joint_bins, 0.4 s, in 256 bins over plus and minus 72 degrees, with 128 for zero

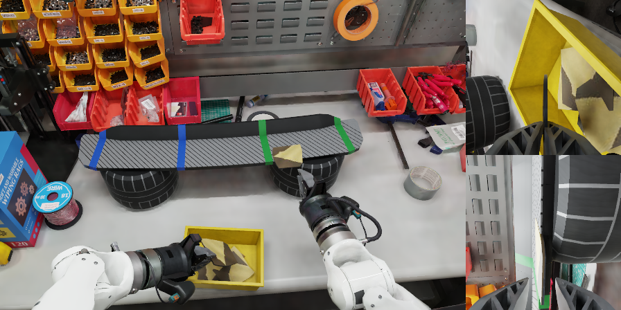R joints -76 -73 43 -129 76 -43 -58, 500 -9 158, 99 8 -14, -14 -2 -99, 20. L joints 52 16 -37 -115 19 -50 -6, 363 218 98, 33 -73 -60, -24 54 -80, 0. Camera -2 226 849, 65 -10 -76, -15 -99 0

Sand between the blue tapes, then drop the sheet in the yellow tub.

124 124 131 128 126 133 130 56 128 127 130 128 131 129 131 0
